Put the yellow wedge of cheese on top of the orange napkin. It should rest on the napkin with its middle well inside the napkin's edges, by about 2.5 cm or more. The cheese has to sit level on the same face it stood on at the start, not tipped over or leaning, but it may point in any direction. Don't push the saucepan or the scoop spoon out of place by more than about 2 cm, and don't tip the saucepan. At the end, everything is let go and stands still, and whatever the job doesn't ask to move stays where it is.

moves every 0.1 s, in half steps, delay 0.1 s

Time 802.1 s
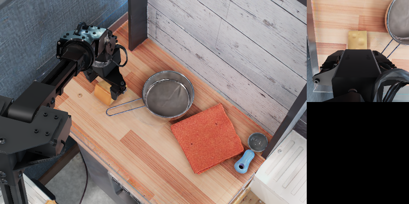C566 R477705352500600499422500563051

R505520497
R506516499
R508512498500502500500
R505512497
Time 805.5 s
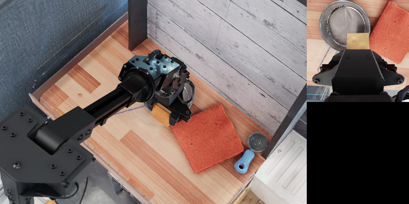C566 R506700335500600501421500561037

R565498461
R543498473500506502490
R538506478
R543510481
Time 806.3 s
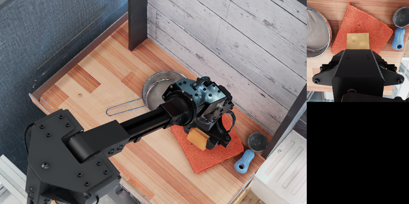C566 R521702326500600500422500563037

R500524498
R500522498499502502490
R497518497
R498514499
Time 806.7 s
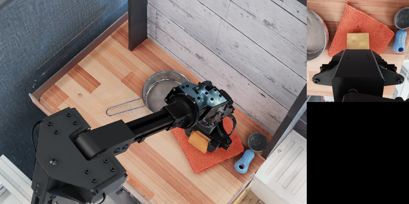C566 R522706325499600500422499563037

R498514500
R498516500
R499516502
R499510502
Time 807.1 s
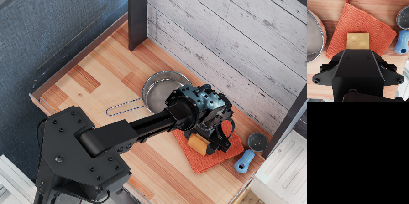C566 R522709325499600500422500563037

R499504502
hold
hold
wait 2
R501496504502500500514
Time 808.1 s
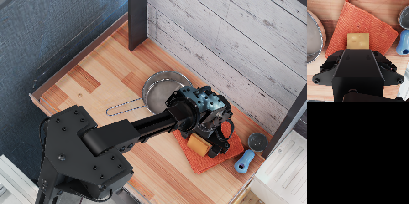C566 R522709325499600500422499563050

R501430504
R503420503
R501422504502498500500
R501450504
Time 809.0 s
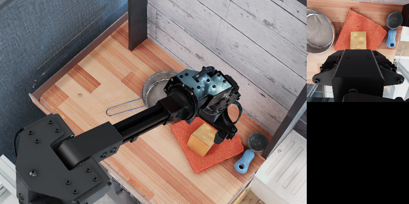C566 R522694326499600501422499562050

R500496500
R500496500
hold
hold
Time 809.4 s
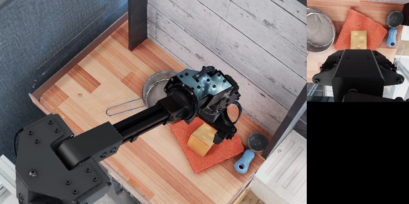C566 R522694326499600501422499562050

hold
hold
hold
hold
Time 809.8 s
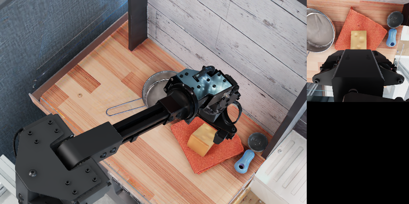C566 R522694326499600501422499562050

hold
hold
hold
hold
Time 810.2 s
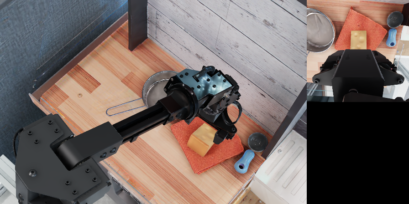C566 R522694326499600501422499562050

hold
hold
hold
hold
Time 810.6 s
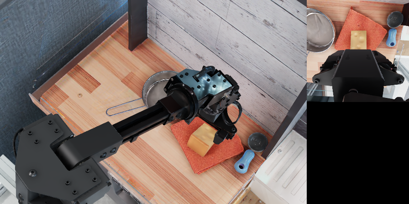C566 R522694326499600501422499562050

done
